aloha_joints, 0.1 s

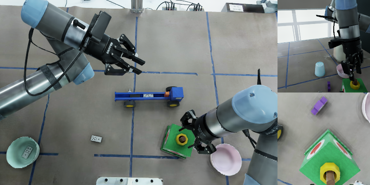R joints 27 -79 125 -83 118 139, 269 -195 168, -12 24 -96, -90 -44 0, 58. L joints -46 -141 -66 -189 -145 -17, 459 -22 321, -26 -87 -42, -96 28 0, 29. Camera 195 -22 807, 35 0 -94, 2 -100 1
[-0.795, -2.461, -1.151, -3.298, -2.529, -0.304, 0.33, 0.466, -1.373, 2.176, -1.444, 2.060, 2.418, 0.67]

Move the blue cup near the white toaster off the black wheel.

[-0.795, -2.461, -1.151, -3.298, -2.529, -0.304, 0.33, 0.484, -1.364, 2.222, -1.501, 2.074, 2.407, 0.66]
